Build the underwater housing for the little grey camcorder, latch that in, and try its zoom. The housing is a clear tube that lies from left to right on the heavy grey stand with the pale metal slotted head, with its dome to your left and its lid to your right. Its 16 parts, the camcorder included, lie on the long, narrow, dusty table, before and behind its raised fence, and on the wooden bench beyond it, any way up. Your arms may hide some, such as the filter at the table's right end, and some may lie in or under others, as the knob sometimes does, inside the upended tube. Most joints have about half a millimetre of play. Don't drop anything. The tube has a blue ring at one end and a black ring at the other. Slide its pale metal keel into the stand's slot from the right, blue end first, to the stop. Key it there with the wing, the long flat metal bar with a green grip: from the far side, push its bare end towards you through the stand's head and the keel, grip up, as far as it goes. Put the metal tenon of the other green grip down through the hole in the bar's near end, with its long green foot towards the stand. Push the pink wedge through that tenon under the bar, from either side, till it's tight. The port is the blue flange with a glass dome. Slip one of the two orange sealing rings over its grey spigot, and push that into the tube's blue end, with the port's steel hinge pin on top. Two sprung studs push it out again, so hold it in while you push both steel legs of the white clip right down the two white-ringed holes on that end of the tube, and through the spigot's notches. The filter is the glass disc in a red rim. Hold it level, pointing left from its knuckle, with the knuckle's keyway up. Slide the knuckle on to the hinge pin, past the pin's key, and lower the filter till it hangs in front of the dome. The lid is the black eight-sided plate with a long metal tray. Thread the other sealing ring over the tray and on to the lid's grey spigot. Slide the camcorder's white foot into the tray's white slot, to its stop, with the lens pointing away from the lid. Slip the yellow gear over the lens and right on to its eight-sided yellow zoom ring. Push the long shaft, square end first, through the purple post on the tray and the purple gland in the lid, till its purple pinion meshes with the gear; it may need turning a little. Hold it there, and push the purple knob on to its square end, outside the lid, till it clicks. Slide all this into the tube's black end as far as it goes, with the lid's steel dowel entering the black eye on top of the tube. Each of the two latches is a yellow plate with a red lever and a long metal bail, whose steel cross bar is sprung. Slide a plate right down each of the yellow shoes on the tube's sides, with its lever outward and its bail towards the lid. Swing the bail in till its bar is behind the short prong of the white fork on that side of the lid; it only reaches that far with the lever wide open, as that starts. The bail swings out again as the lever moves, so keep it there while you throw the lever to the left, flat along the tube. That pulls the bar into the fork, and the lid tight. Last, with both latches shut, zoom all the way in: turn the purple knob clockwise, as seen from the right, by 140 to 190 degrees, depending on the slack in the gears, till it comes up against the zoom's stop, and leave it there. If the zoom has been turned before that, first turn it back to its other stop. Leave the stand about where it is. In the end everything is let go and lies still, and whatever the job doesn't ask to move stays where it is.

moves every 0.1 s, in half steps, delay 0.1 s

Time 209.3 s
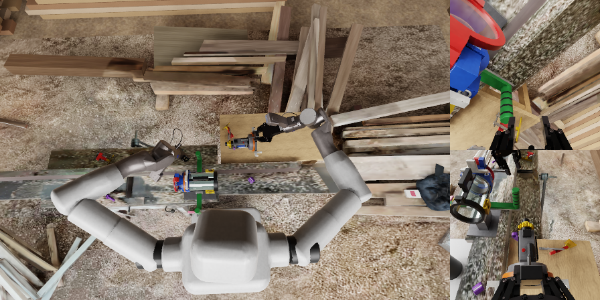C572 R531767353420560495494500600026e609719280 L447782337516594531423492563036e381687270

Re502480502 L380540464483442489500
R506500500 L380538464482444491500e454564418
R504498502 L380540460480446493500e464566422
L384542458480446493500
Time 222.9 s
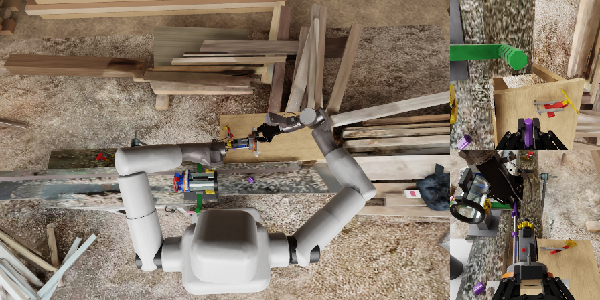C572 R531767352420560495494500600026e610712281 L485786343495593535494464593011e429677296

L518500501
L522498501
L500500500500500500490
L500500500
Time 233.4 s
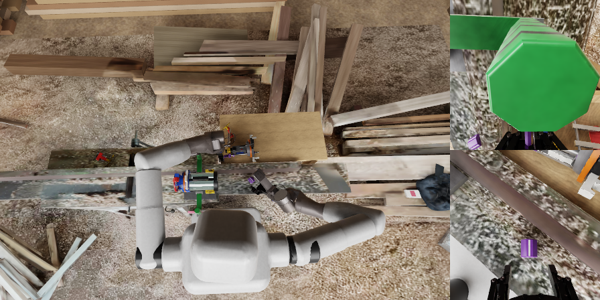C572 R536825309463582544577500564052e621726255 L493815343510599503492498600011e433705304

R483540521
R483542523
R485532517
R489520512
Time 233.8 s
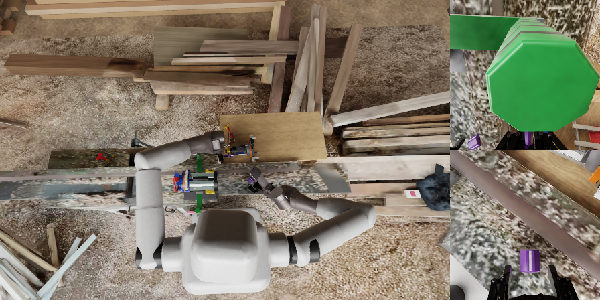C572 R533833313463582544576500564052e618731260 L493815343510599503492498600011e433705304

R496510506500502500460
R500504502500502500460
R502500500500500500462
R502500502502500498474
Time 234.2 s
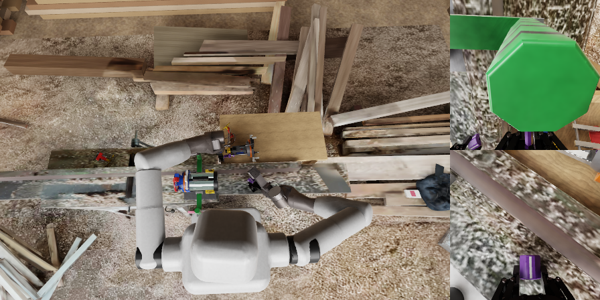C572 R532834314463582544577500564027e617733261 L493815343510599503492498600011e433705304

R502500502502500498474
R500500500500500500474
hold
hold
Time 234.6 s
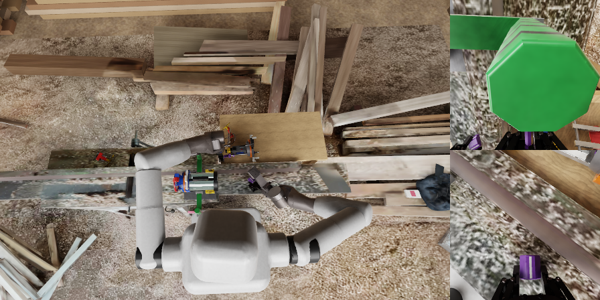C572 R532834314464582545577499564027e617732261 L493815343510599503492498600011e433705304

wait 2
R500478500
R500456500
R504438496498496500490
R510434490494492500490
R525432487490478500490
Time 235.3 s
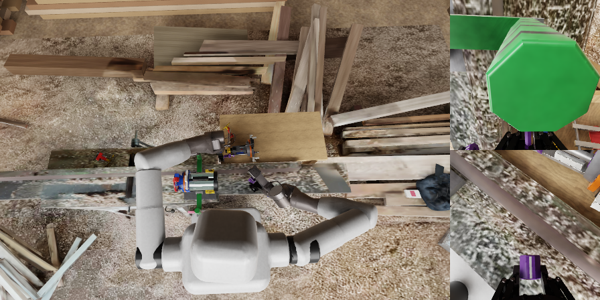C572 R533827312463584541575501566027e619728258 L493815343510599503492498600011e433705304

R535430488488464499490
R547414526500456496490
R547400560510450494490
R560414589510450492490
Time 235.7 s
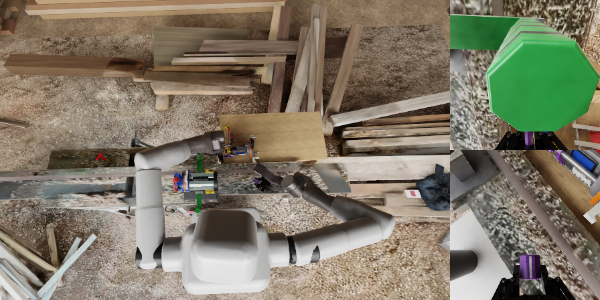C572 R538812310454586522551506586027e624717252 L493815343510599503492498600011e433705304

R567432603506450492490
R571466610498452494490
R571492610492456496490e462530590
R547514602498468498490e456538586
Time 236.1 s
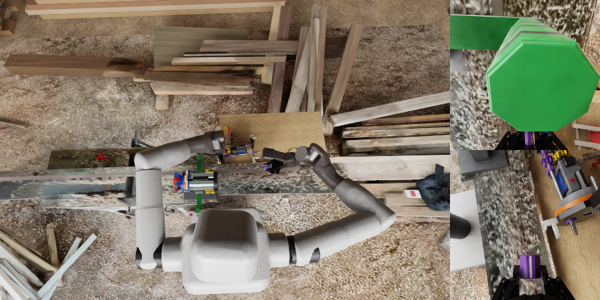C572 R552801328452588502515505599027e621716259 L493815343510599503492498600011e433705304

R516526591504478502490
R487534565508480502490
R469530561512482503490
R460522530506490502490
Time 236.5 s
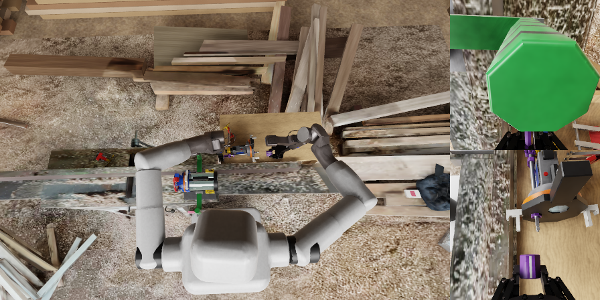C572 R554806345451587497496501600027e613722274 L493815343510599503492498600011e433705304

R461512510
R478506501
R490502500
hold
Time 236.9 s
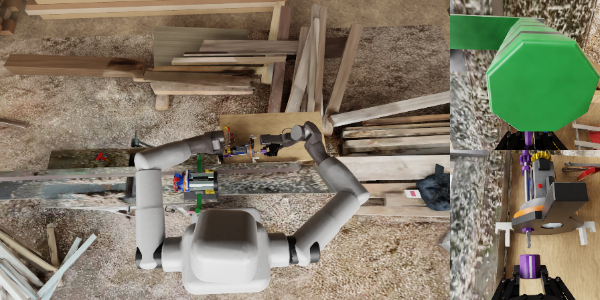C572 R549808348451587497494500600027e609724278 L493815343510599503492498600011e433705304

hold
R494502498
R492504498498498502490
R490504498
R492502500
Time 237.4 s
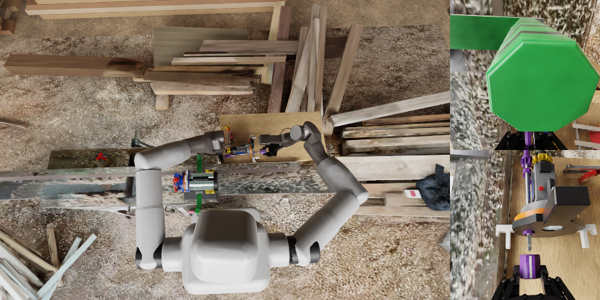C572 R547808347450587496493500600027e609724279 L493815343510599503492498600011e433705304

R492502498
R492502498
R490502498
R488500499
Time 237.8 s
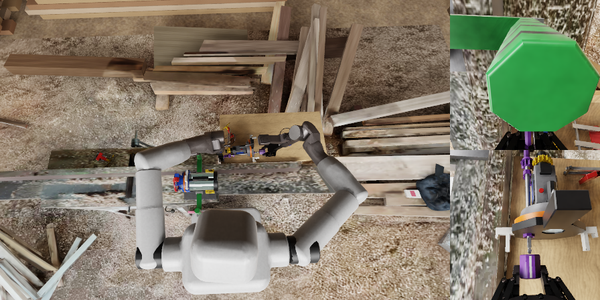C572 R546809347450587496493500600027e608724279 L493815343510599503492498600011e433705304

R488500499e498490508
R488500497e498488508
R492500500
R490500500
